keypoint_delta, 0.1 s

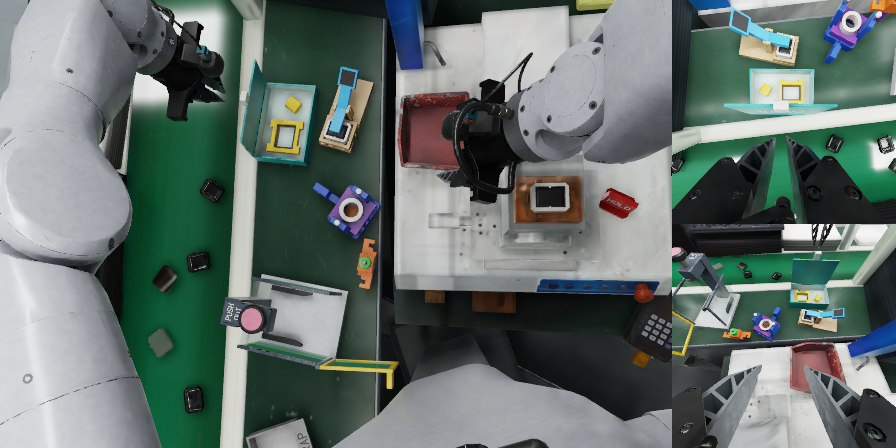R 1 674 181, -57 82 7, 12 0 99, 48. L -346 727 313, 14 99 -2, -14 0 -99, 12. Camera 829, -21 97 14, 98 21 0

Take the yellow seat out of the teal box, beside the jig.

R500500500499500496501500505 L501499500499500494500500503
